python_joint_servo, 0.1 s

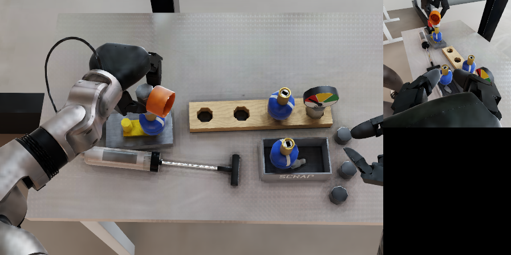R joints 1 -22 -26 -33 -17 50 36, 269 -219 185, 39 82 -42, 90 -43 0, 20, tips -11 69 128, -11 97 125, -47 42 59. L joints -62 51 -66 6 -2 27 -8, 366 99 148, -11 -25 -96, 90 -43 1, 30, tips 7 65 124, 8 103 131, 45 42 56. Camera 8 -4 865, 39 4 -92, 2 -100 -3
right.servo_j([0.022, -0.377, -0.462, -0.574, -0.293, 0.879, 0.625])
right.gripper.move(0.020)
right.move_thumb(-0.011, 0.069, 0.128)
right.move_index(-0.011, 0.097, 0.125)
right.move_middle(-0.047, 0.042, 0.059)
left.servo_j([-1.088, 0.892, -1.155, 0.098, -0.034, 0.467, -0.142])
left.gripper.move(0.030)
left.move_thumb(0.007, 0.065, 0.124)
left.move_index(0.008, 0.103, 0.131)
left.move_middle(0.045, 0.042, 0.056)

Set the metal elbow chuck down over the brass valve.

right.gripper.move(0.024)
left.servo_j([-1.089, 0.888, -1.158, 0.103, -0.036, 0.465, -0.145])
left.gripper.move(0.015)
